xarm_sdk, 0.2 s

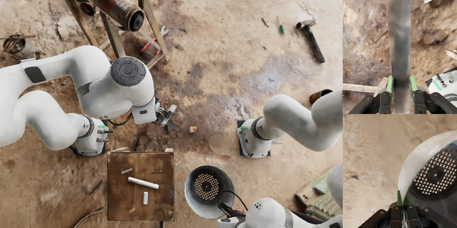R -362 -248 154, 2 -3 -100, 66 76 -1, 6. L 60 107 288, 2 5 -100, -87 49 1, 32. Camera -94 -1 917, 20 1 -98, 1 -100 -1
right.set_servo_cartesian([-362.1, -247.7, 154.2, -179.4, 2.0, 139.1])
right.set_gripper_position(57)
left.set_servo_cartesian([59.6, 106.5, 287.9, 179.5, 2.8, -119.4])
left.set_gripper_position(295)

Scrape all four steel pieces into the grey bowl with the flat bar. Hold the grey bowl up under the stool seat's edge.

right.set_servo_cartesian([-362.2, -247.5, 154.3, -179.5, 2.0, 139.1])
right.set_gripper_position(2)
left.set_servo_cartesian([34.4, 129.0, 320.0, 179.6, 2.7, -127.4])
left.set_gripper_position(4)
